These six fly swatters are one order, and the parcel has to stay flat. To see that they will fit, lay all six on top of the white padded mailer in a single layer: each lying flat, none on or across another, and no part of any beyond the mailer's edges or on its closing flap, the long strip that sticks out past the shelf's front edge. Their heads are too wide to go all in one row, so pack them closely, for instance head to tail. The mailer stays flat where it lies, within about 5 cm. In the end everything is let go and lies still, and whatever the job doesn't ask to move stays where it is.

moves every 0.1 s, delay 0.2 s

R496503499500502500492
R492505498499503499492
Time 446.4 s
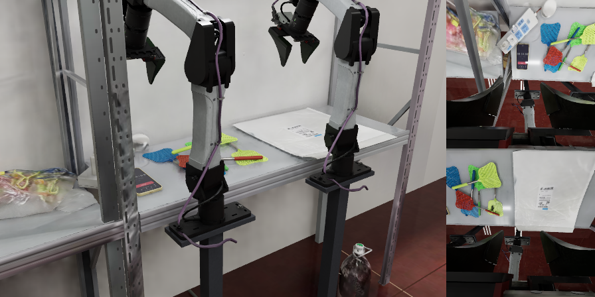C522 R554572617474591533582502558087 L439569538471588537581501559087

R477514493497510498487
R463521490496516497492
R449532487493526496487
R443538488491536495492
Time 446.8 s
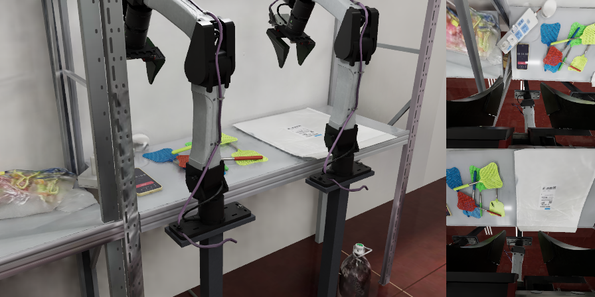C522 R547575614476592531583503555072 L439569538471588537581501559087

R439542489490543495487
R438543488490547495492
R438539488491548497487
R437534487492549499492
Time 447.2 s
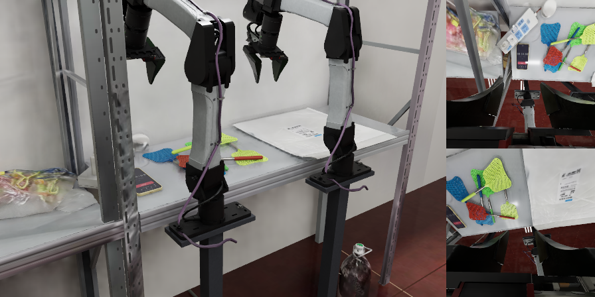C522 R527589608492597523596501529057 L439569538471588537581501559087

R438533484492549500487
R439534482490548500492
R440536478488547500487
R441537475486546500492
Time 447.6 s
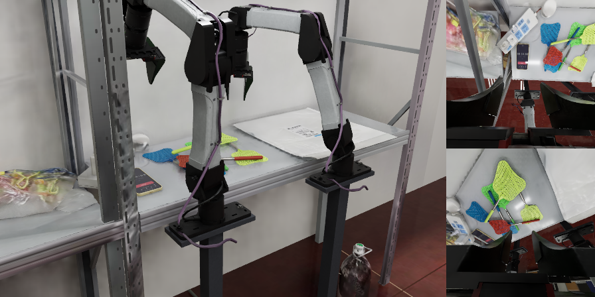C522 R503602605499598518599504487042 L439569538471588537581501559087

R444538473485541501487
R447539473486538501492
R460537477488530500492
R468534483491523500500
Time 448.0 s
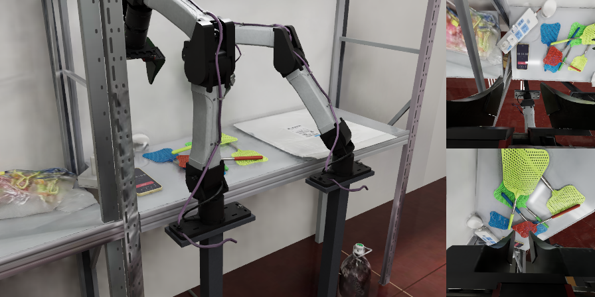C522 R483615600500600507586504450027 L439569538471588537581501559087

R480527489494515500500
R486522494496509500500
R491520496497505500500
R495523495497503498500
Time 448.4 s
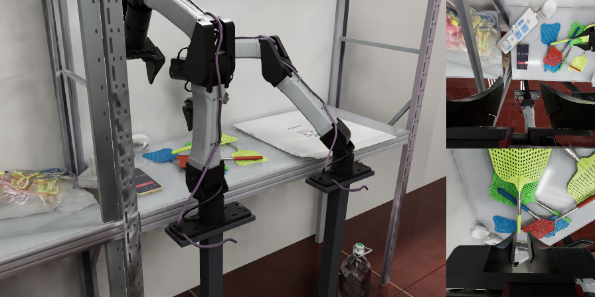C522 R474624597499600503576503435025 L439569538471588537581501559087

R499524493496501497500
R502522492496501496500
R503517491496501496500
R504513491496501496500
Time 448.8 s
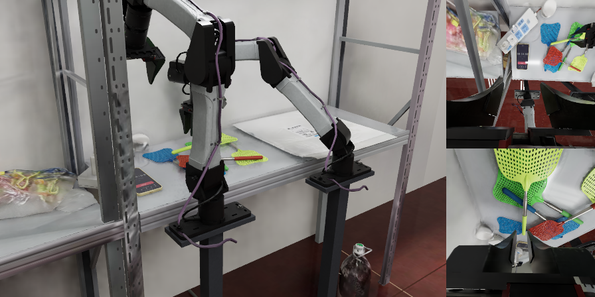C522 R472628598497600504575505434025 L439569538471588537581501559087

R504511491496500495500
R506511490496500495500
R506511490496500495500
R506509490496500495500
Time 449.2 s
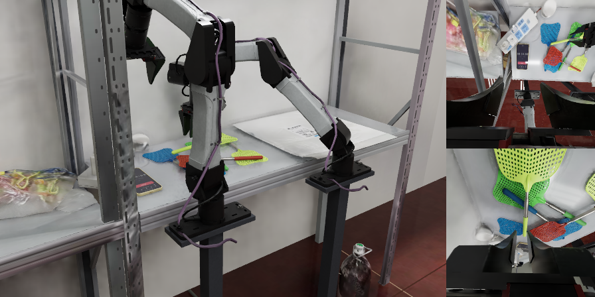C522 R472629598497600504575505434025 L439569538471588537581501559087

R506509490496500495500
R506509490496500495500
R506509490496500495500
R506509490496500495500
R506508491496500495500
R506505493497500496500
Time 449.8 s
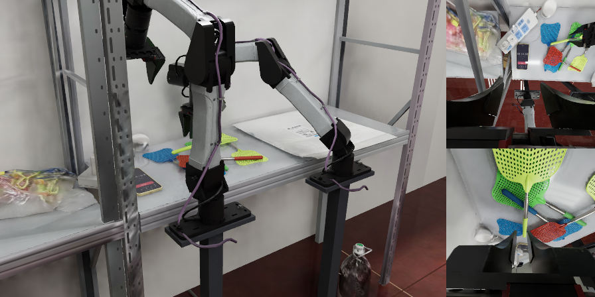C522 R471630598497600503575504434025 L439569538471588537581501559087

R506500496498500497500
R505497498
R504497498
R504497498
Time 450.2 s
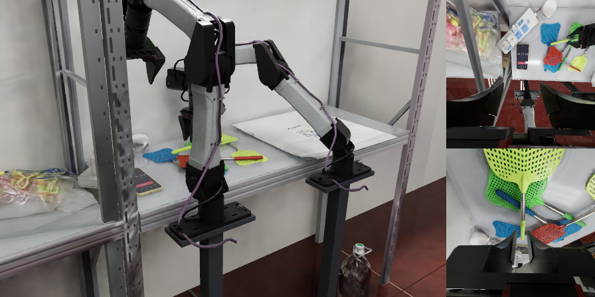C522 R472632596500600501575501434025 L439569538471588537581501559087

R504496498
R504497498
R504497498
R504497498
R504497498
R504497498
R504497498
R503504498
R503512497
R502518497
R500522498
R495514501
R494508502501499503500
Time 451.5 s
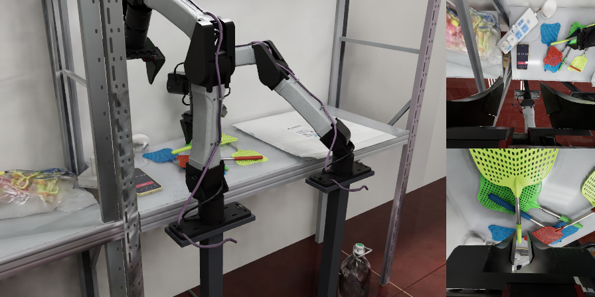C522 R474636595503600499575497434025 L439569538471588537581501559087

R495506502
R497505502
R497504501
R498505501
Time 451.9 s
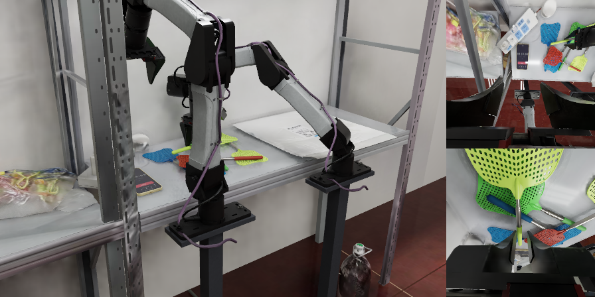C522 R473637595502600500575498434025 L439569538471588537581501559087

R498504501
R498504501
R498504501
R498504501
R498504501
R498504501
R498504501
R498504501
R499503501
R499502501
R500502500
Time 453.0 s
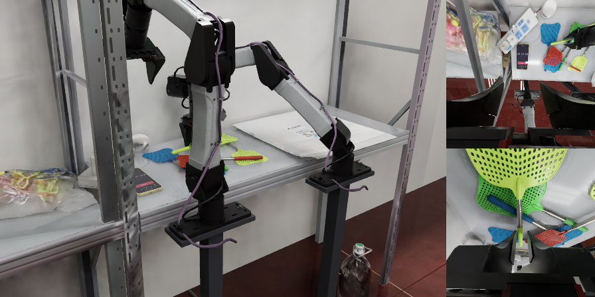C522 R473638596501600500575499434025 L439569538471588537581501559087

hold
hold
hold
hold
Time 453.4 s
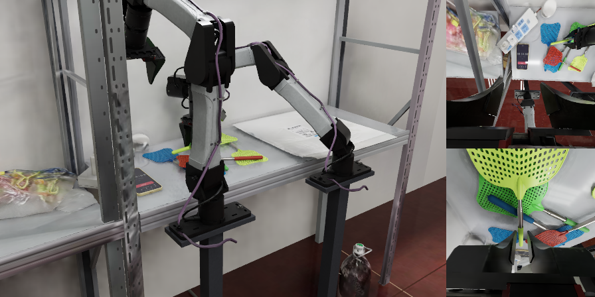C522 R473638596501600500575499434025 L439569538471588537581501559087

R500506500
R500511500
R500506501
R499498501
R498495501
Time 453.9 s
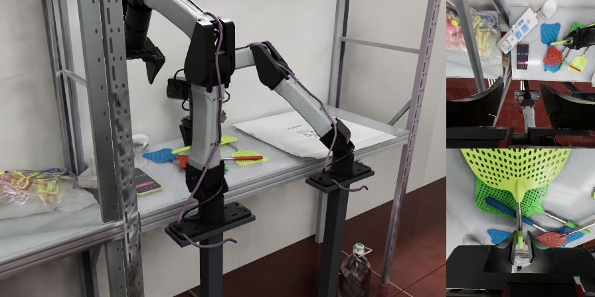C522 R473640595502600500575499434025 L439569538471588537581501559087

R498495501
R498495501
R498495501
R498495501
R499495501
R500497501
R501498500
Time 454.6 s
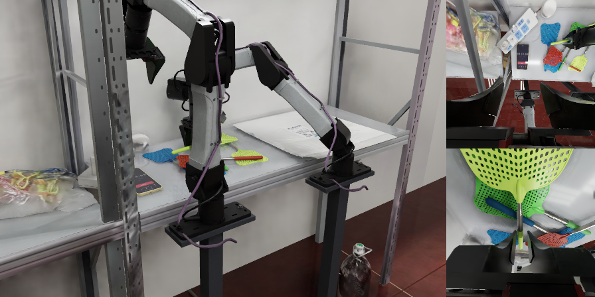C522 R472639596500600500575500434025 L439569538471588537581501559087

R501498500
R502499500
R503500499
R503500499
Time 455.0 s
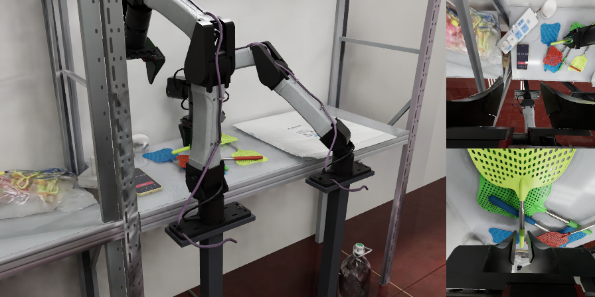C522 R472639596500600501575501434025 L439569538471588537581501559087

R503500499
R503500499
R503500499
R503500499
R503500499499500499475
R503500499499500499475
R502500499500500499488
R502500500500501499489
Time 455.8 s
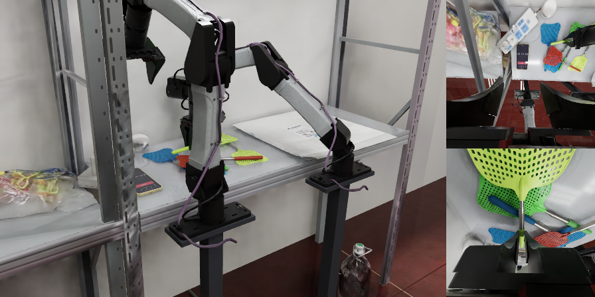C522 R472639596500600500575500434012 L439569538471588537581501559087

R502500500500501499489
R502500500
R502483500
R502466500
R508455504
R517455506500502499490
R541468515499504496490
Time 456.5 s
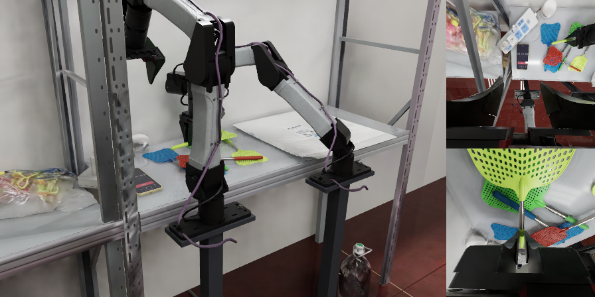C522 R470631597498600501575503434012 L439569538471588537581501559087

R555470525499506497490
R570470538501509500490
R574469546503510503490
R572474548505509505490
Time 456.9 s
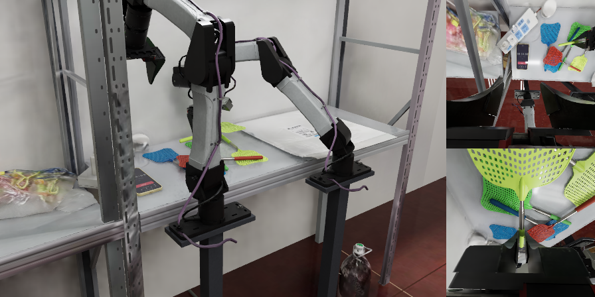C522 R485628601507600496571492430012 L439569538471588537581501559087

R567480549507508506490
R566486548507507505490
R567488548507507505490
R569487549508507504490
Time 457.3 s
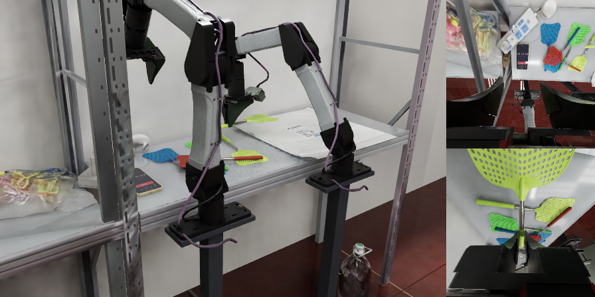C522 R510625614506600493561490421012 L439569538471588537581501559087

R571487549509507503490
R572486548509507502490
R573487547509506501490
R575488546508506500490
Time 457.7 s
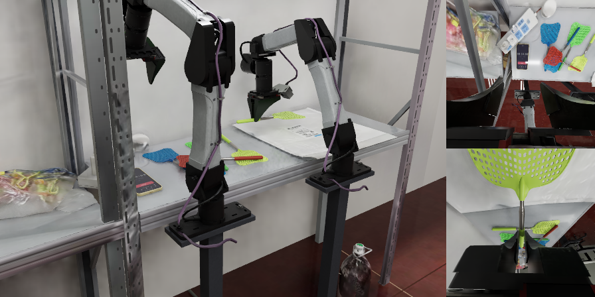C522 R533624629503600493550492414012 L439569538471588537581501559087

R576488546508505499490
R571493546508504498490
R567500543507504497490
R552516530503502496490
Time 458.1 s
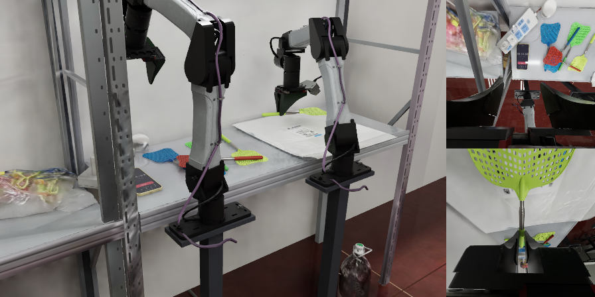C522 R557621644500600497540497409012 L439569538471588537581501559087

R540525522501500496490
R523527516503499496490
R512526514505498497490
R508526511506498497490
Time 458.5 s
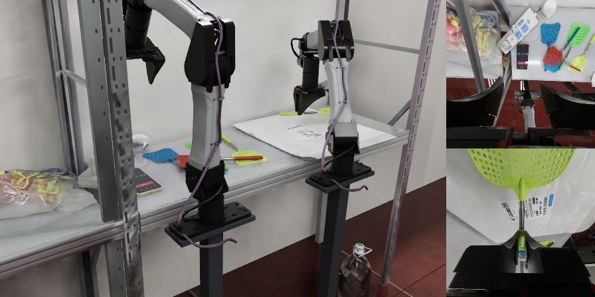C522 R570628650501600495537494407012 L439569538471588537581501559087

R508529507504499497490
R507525507504500497490
R507520508504500497490
R508513507504500497490
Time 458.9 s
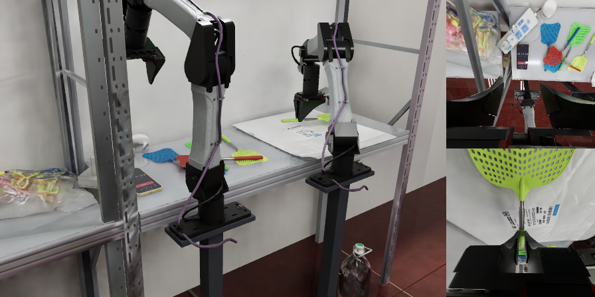C522 R570634650501600496538496408012 L439569538471588537581501559087

R508508507504500497490
R508507505503500497490
R507507503502500497490
R507507503502501497490
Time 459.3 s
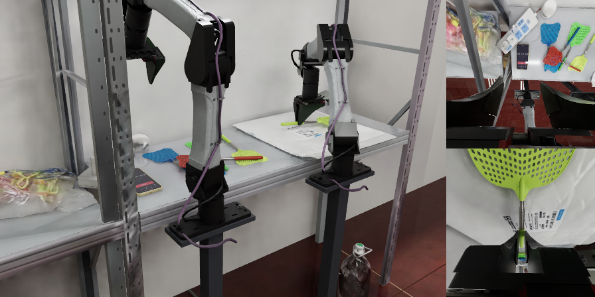C522 R570636651501600498538498408012 L439569538471588537581501559087

R508507502502501497490
R508507502502501497490
R508506502502501497490
R507506503502501497490
R507506503502501497490
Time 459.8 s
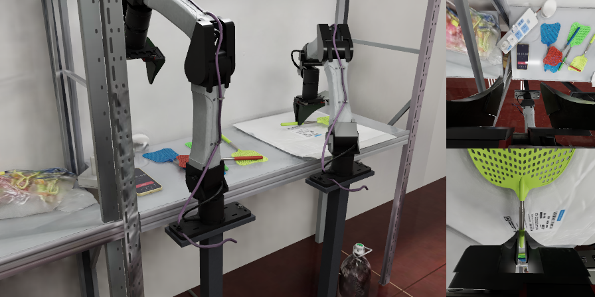C522 R570636651501600498538498408012 L439569538471588537581501559087

R508505503502501497490
R508505503502501497490
R508506503502501497490
R507506503502500497490
R509505503502501497490
R511504504502501496490
R511506504502501496490
R509508504502500496490
R509507504502500497490
R509507504502500497490
R509506504502500497490
R509505504502501497490
R509505504502501497490
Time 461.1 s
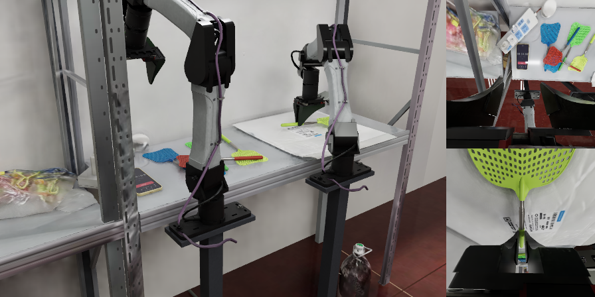C522 R570637651501600498539497408012 L439569538471588537581501559087

R509505504502501497490
R509505504502501497490
R509505504502501497490
R509505504502501497490
R508504504502501497490
R506504502
R503503500
R501502499
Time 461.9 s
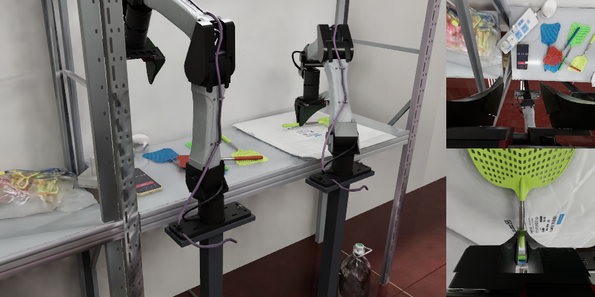C522 R572638652503600499538498408012 L439569538471588537581501559087

R501502499
R501502499
hold
hold
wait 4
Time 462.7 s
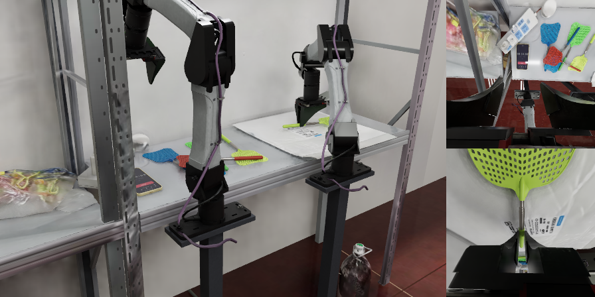C522 R572638652504600499538498408012 L439569538471588537581501559087

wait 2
R500499500500500500514
R500500500500500500513
R500500500500500500511
hold
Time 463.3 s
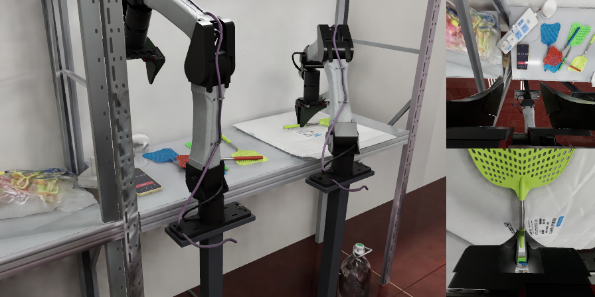C522 R573638652504600499538498408023 L439569538471588537581501559087

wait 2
R499481500
R499462500
R495450496500496501500
R492443490500493501500
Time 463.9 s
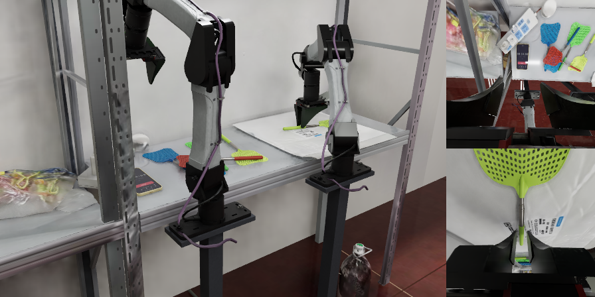C522 R573637653504600499538497408024 L439569538471588537581501559087

R482452473498482500500
R472455462499472501500
R460461453501459501500
R455470446501450502500
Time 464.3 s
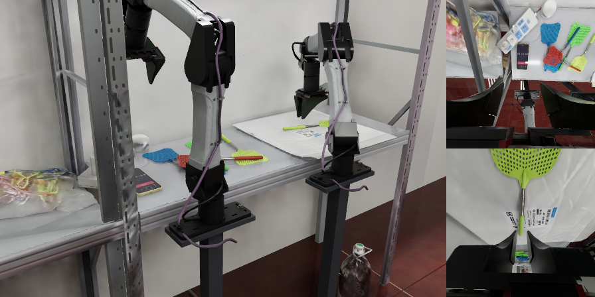C522 R570628650505600499548496413024 L439569538471588537581501559087

R456479443499445502500
R457484447500443502500
R457485451501441503500
R456484453502441505500
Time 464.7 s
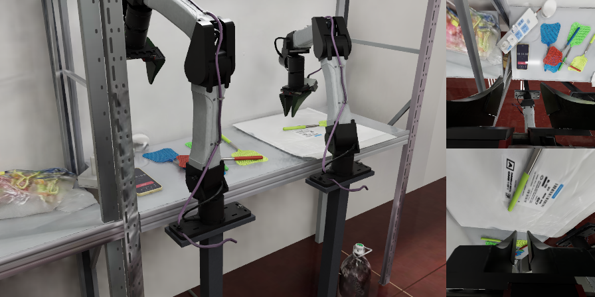C522 R555624634505600497586494449024 L439569538471588537581501559087

R455484456503441506500
R455484456503441507500
R454485455502441507500
R454486454501441507500
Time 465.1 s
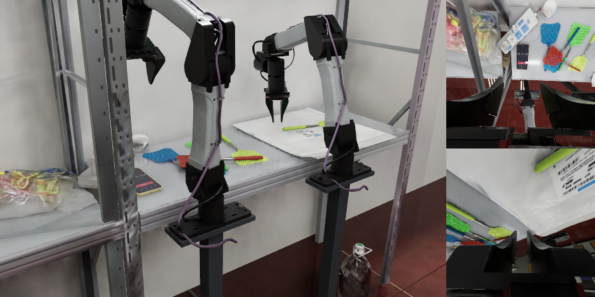C522 R542623618506600498600494507024 L439569538471588537581501559087

R454486454500441506500
R455487453499441506500
R455487453499442506500
R454487453498442506500
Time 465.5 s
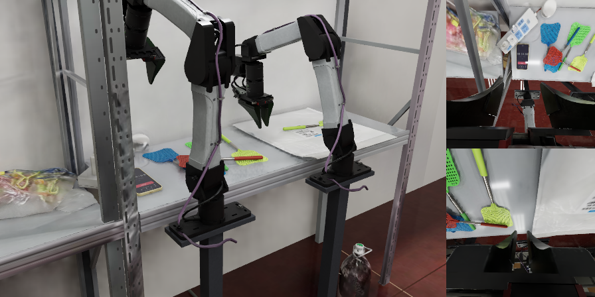C522 R528623604506600501577495564024 L439569538471588537581501559087

R452487454497443506500
R450488455497443505500
R455495456496448502500
R462501456496453499500
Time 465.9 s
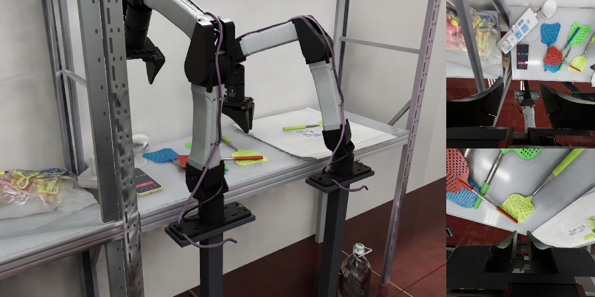C522 R512621589501600503528496596024 L439569538471588537581501559087

R473506465496464499500
R480509473496473499500
R488512484496485500500
R490514491496492502500
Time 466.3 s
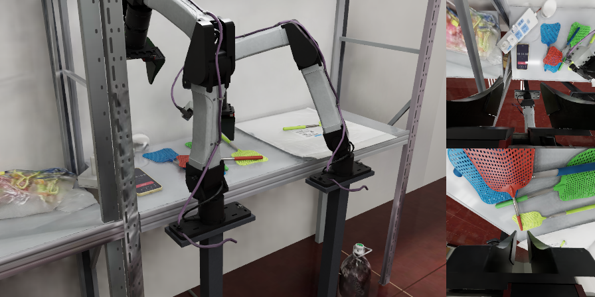C522 R502624578503600503486498599024 L439569538471588537581501559087

R491515494497496503500
R493518493497497502500
R494515492496498502500
R494512492496498502500
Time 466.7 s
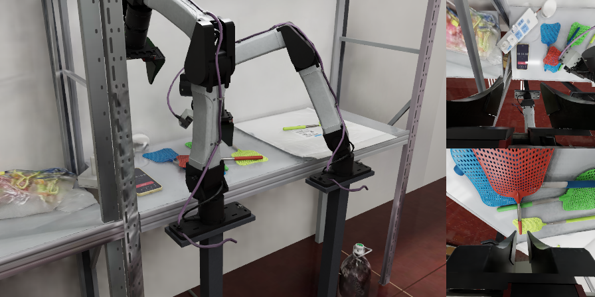C522 R502629578503600503481498598024 L439569538471588537581501559087

R494507492496498502500
R494503492497498502500
R495502492496498502500
R497502492496499501500
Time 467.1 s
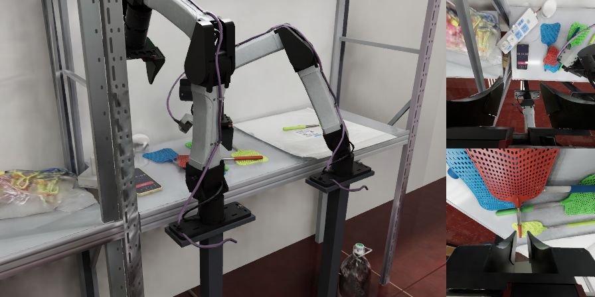C522 R501631578502600503480498598024 L439569538471588537581501559087

R497502492496499501500
R497502491496499501500
R497502491496499501500
R497502491496499501500
R498502491496499501500
R498502491496499501500
R498501492497499501500
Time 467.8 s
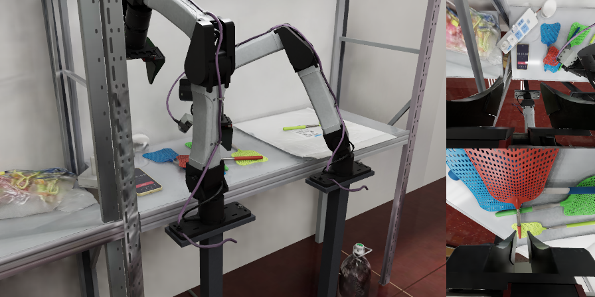C522 R500631578502600502480498598024 L439569538471588537581501559087

R498501493
R498500494
R498500494
R498500494
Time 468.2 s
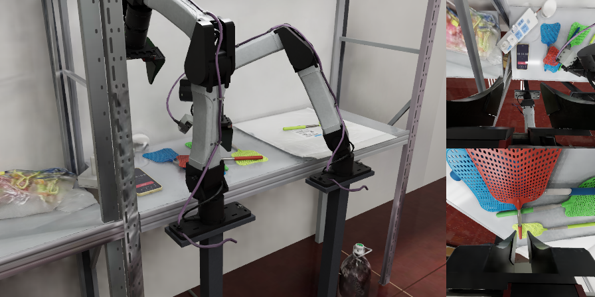C522 R501632578502600502480499598024 L439569538471588537581501559087

R498499494
R498499493
R498499494
R498500494
R498500494
R500504494
R502508494497498500500
R502514494498498500500
R499517494498498501500
R496518495498499502500
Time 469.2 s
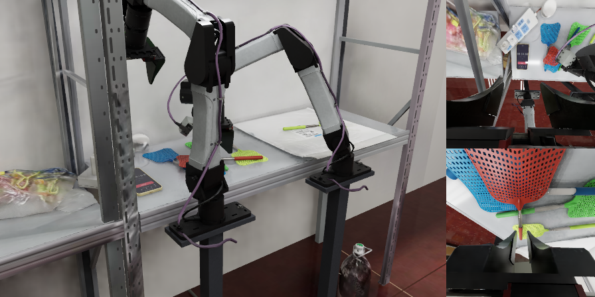C522 R502634577503600501480499598024 L439569538471588537581501559087

R495517495498499502500
R494511496498499502500
R495506495498499502500
R495502495498499502500
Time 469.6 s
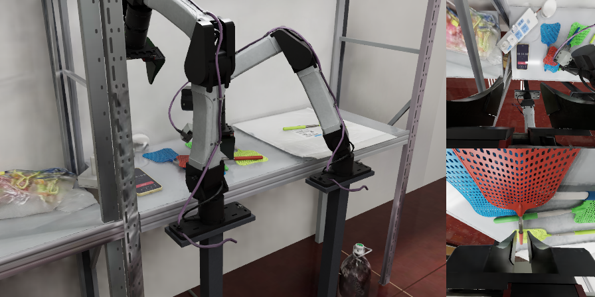C522 R502639577503600501480499598024 L439569538471588537581501559087

R497501495
R498501495
R498501495
R498500495
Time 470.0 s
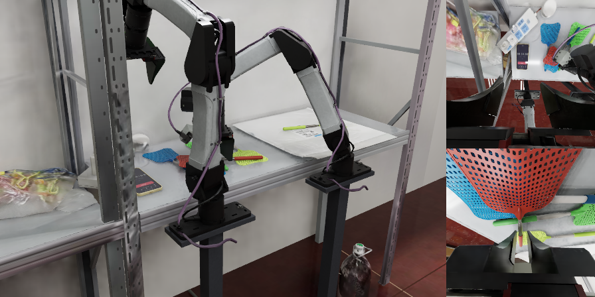C522 R502640577502600502480499598024 L439569538471588537581501559087

R498500495
R498500495
R498500495
R498500495
R498500495
R499500496
R499500497
hold
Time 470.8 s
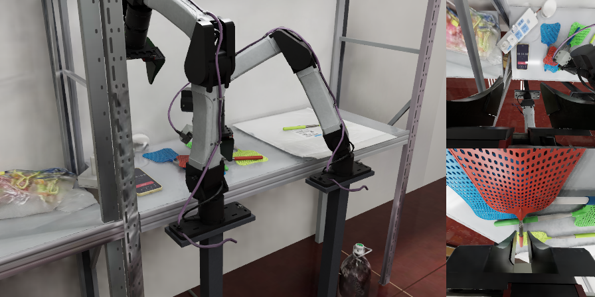C522 R501640577502600500479500598024 L439569538471588537581501559087

hold
hold
R499500499500500500476
R500500500500500500476
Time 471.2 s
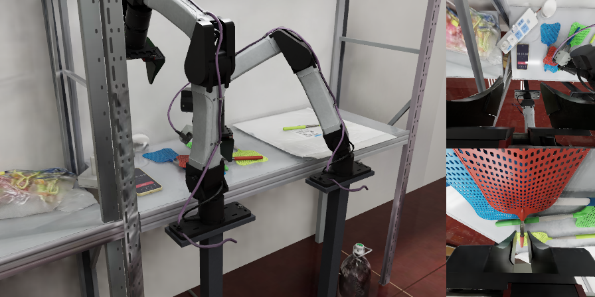C522 R501640576502600500479501598024 L439569538471588537581501559087

R500500500500500500489
R500500500500500500492
R500500500500500500492
R500500500500500500492
